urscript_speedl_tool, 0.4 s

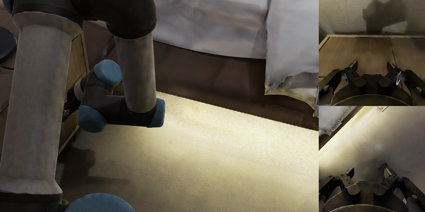R 498 411 415, 0 100 0, 46 0 -89, 85. L -314 824 871, -63 74 23, -35 0 -94, 85. Camera 965, 0 67 74, 100 0 0

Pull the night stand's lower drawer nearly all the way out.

speedl(in_tool([0.000, 0.000, 0.000, 0.00, 0.00, 0.00]), a=5) # right
rq_move(0) # right
speedl(in_tool([-0.008, -0.001, 0.007, 0.00, 0.00, 0.00]), a=5) # left
rq_move(0) # left
